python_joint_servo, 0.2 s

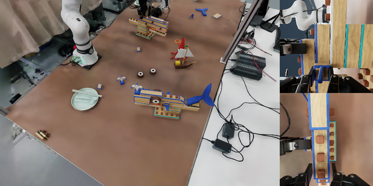R joints 68 14 0 -118 0 131 71, 213 19 173, 0 0 -100, -5 -100 0, 42. L joints -12 30 -23 -147 -118 103 -90, 260 54 128, -5 -100 -1, -1 1 -100, 31. Camera 838 -1160 901, -28 50 -82, 88 48 -1
right.servo_j([1.183, 0.238, 0.005, -2.059, -0.006, 2.294, 1.243])
right.gripper.move(0.042)
left.servo_j([-0.217, 0.527, -0.396, -2.561, -2.067, 1.792, -1.571])
left.gripper.move(0.031)

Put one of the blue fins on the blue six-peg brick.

right.gripper.move(0.002)
left.servo_j([-0.219, 0.524, -0.399, -2.562, -2.073, 1.796, -1.569])
left.gripper.move(0.000)
